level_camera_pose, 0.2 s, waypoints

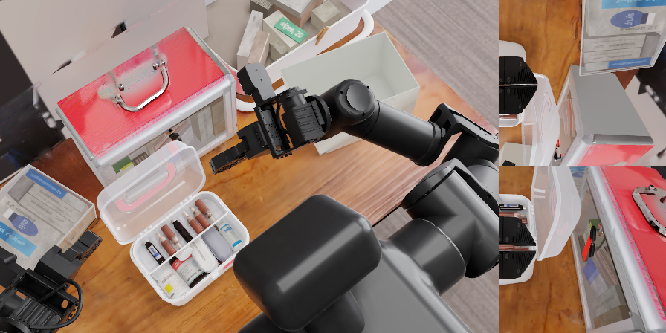R -63 1096 497, -60 80 -2, 70 54 48, 7. L -294 1088 339, 20 74 64, 52 -64 57, 1. Camera 1305, 0 91 41, 100 0 0
R484774374440580498570554548007 L427772335520574564552436557001

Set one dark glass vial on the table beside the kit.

R481776366443582501570548553017 L429772332518575563554439557015
